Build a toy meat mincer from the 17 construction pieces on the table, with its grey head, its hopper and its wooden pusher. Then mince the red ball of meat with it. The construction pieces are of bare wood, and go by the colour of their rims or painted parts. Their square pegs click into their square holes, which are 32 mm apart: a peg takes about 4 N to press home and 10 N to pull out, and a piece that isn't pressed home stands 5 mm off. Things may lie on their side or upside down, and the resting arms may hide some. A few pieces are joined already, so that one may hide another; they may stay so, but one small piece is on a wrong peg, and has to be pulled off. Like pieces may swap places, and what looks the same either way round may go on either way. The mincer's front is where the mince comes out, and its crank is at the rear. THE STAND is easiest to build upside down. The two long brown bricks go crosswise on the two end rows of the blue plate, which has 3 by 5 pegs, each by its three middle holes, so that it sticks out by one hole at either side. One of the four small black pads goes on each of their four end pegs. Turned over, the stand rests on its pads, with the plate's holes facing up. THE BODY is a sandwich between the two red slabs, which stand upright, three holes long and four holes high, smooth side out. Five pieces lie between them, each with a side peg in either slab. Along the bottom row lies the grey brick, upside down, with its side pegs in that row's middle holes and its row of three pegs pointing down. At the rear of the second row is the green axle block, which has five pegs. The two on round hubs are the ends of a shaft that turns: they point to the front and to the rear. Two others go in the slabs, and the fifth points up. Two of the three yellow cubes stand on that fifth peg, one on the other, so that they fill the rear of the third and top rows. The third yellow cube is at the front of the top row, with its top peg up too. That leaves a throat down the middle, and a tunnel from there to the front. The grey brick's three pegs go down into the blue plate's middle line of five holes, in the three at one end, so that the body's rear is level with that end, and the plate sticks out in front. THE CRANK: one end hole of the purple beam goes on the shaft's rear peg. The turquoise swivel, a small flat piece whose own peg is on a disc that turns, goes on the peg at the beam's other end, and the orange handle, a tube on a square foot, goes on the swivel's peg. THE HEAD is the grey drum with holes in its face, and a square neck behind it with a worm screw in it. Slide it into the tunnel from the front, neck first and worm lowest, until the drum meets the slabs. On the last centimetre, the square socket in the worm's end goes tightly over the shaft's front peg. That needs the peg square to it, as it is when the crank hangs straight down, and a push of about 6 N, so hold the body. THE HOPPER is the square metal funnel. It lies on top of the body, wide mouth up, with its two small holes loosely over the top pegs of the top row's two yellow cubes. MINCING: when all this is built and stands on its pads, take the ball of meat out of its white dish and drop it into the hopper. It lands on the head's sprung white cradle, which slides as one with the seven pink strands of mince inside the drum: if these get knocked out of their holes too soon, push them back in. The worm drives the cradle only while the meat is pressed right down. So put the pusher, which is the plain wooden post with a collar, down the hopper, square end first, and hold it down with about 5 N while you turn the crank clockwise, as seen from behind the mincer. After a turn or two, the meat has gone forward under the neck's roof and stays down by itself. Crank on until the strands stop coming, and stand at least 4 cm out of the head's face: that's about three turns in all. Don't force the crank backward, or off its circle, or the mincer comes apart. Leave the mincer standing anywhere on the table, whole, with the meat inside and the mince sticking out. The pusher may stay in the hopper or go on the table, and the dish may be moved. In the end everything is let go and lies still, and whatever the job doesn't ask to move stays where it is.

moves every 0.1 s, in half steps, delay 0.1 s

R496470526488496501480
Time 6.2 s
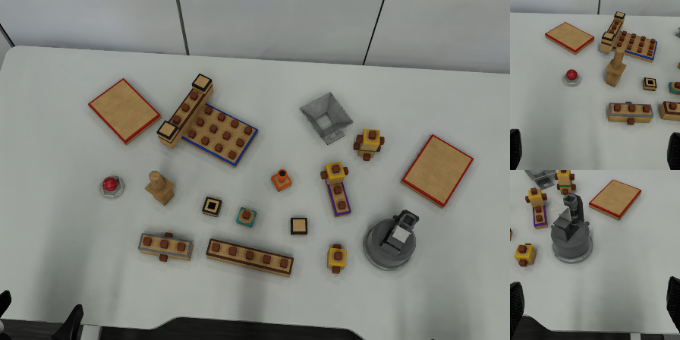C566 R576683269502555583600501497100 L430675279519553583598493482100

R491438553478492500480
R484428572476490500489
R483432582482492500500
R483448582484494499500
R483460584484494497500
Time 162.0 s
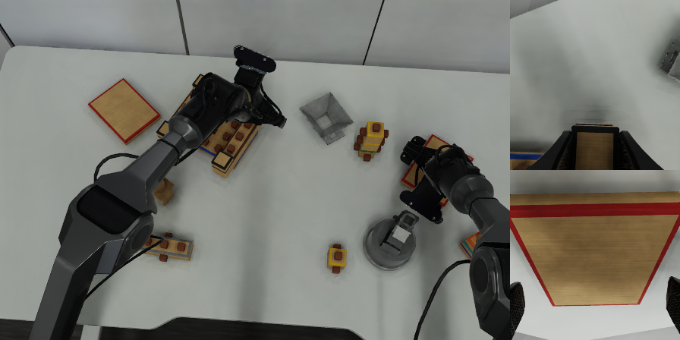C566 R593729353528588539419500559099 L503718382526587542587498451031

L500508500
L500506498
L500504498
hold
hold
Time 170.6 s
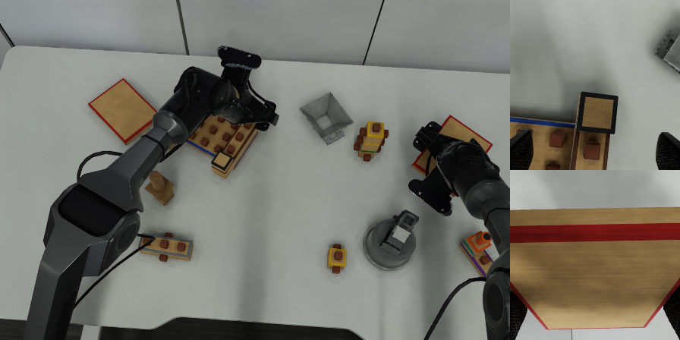C566 R594713353529583548423490563095 L499714377529590534591486460089

R486430497523502506490 L481490486485484485505
R482424498525502508490 L480490482485484485500
R478410498531502509490 L478490478480480482500
R480432500525502508490 L483490485485486487500
R476430502525500510490 L483488485485484485500
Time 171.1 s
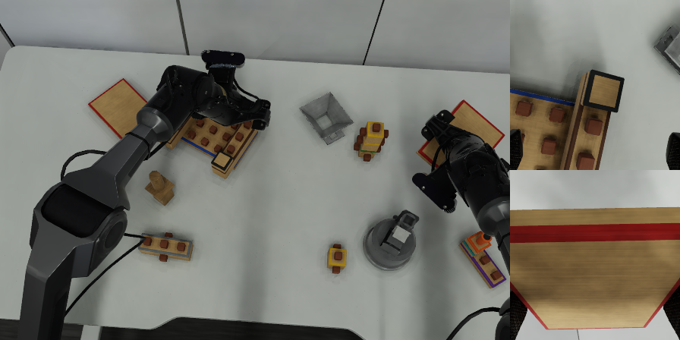C566 R592699352528576558426478564095 L495713374534590528592474471099

R474424502527500512490 L482486481482482483500
R472414502531500513490 L482484478480480482500
R466406505536500517490 L480482476480480480500
R462406503536500519490 L480482476480480480500
R464412503534500517490 L482482478480480480500
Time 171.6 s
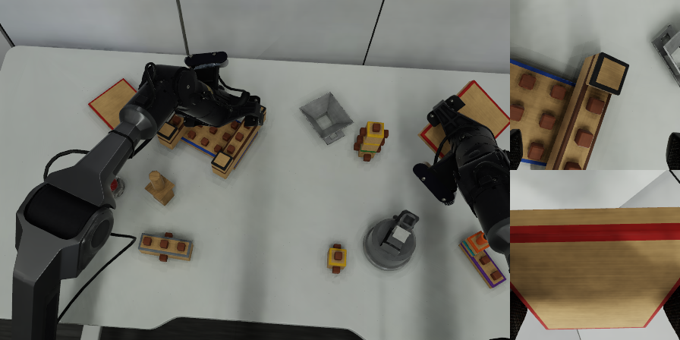C566 R588684353524567570430462561095 L492711370541589522591462484099

R462410501534498519490 L482480478478480480500
R460408502534498519490 L484478475478478480500
R462412501532496517490 L484480475480480480500
R458408502534496521490 L484478477480480480500
R458402502536494523490 L486476477480480478500
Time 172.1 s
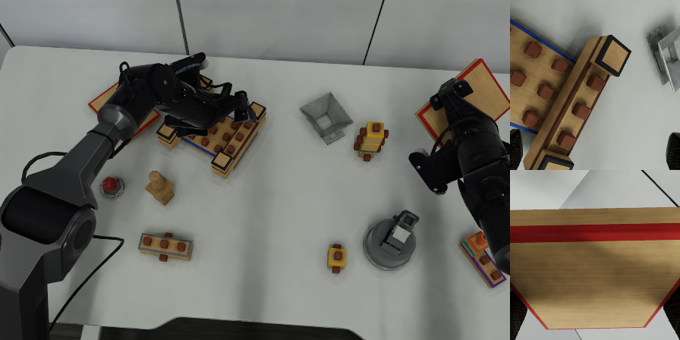C566 R582669353519556581437444553095 L489707366549585517586450502099

R460404502534494521490 L486476479480480480500
R456400500534492523490 L486474477480480478500
R456404498532492523490 L486474479480480480500
R457408496532492523490 L488476479482482479500
R466428497526494518490 L493480485487488485500
